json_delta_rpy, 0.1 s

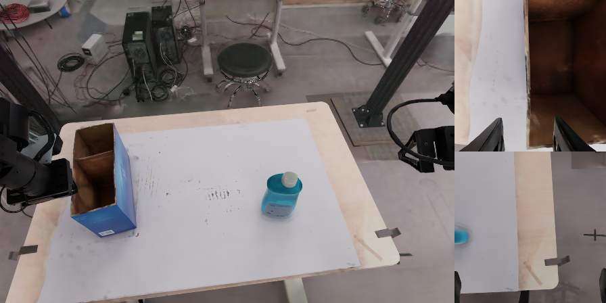R 273 -359 319, 48 0 -88, -3 -100 -1, 98. L 338 354 206, 25 4 -97, 16 -99 0, 38. Camera 49 38 709, 57 -7 -82, -12 -99 0

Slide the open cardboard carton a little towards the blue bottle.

{"left": {"position": {"x": 1.0, "y": -0.1, "z": -2.4}, "grip": 0.38}}
